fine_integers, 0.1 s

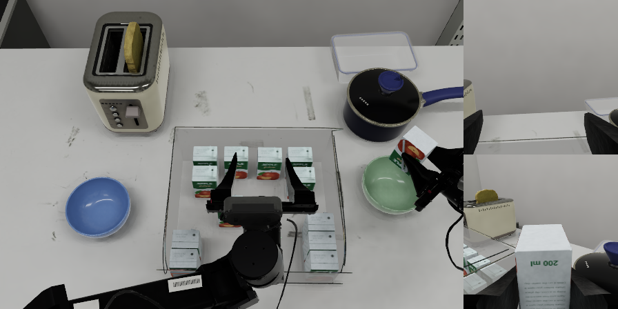R 389 -324 192, 76 65 0, 65 -76 -2, 35. L 322 -35 270, 100 -2 8, -2 -100 -2, 82. Camera -24 6 898, 50 1 -87, 0 -100 -1
38856,-32404,19191,-18124,-6537,-17951,3531,32174,-3536,26969,21310,-418,23039,8155

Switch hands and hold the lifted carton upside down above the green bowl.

38856,-30797,19925,-18087,-6020,-17146,2509,32176,-3537,26989,21323,-432,23034,8154
